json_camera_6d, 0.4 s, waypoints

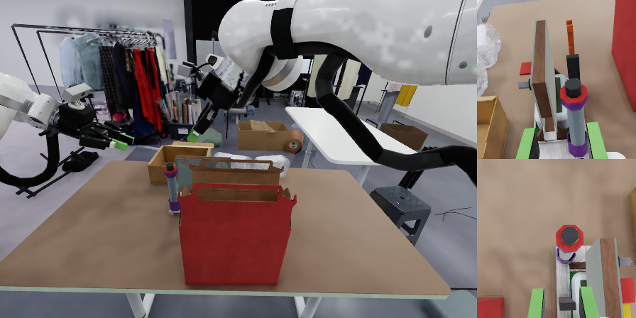R -124 -67 569, -61 70 38, -2 -49 87, 29. L -335 -47 609, 91 36 21, 1 49 -87, 41. Camera 532, 6 -87 -49
{"right": {"position": [-0.124, -0.067, 0.569], "rotation": [-0.794, -0.520, -0.315, -0.022, -0.494, 0.869], "gripper": 0.029}, "left": {"position": [-0.335, -0.047, 0.609], "rotation": [0.422, -0.792, -0.441, 0.009, 0.490, -0.871], "gripper": 0.041}}

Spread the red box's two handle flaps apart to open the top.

{"right": {"position": [-0.039, -0.073, 0.516], "rotation": [-0.768, -0.550, -0.328, -0.021, -0.490, 0.871], "gripper": 0.030}, "left": {"position": [-0.297, -0.073, 0.560], "rotation": [0.576, -0.717, -0.393, 0.015, 0.490, -0.872], "gripper": 0.040}}
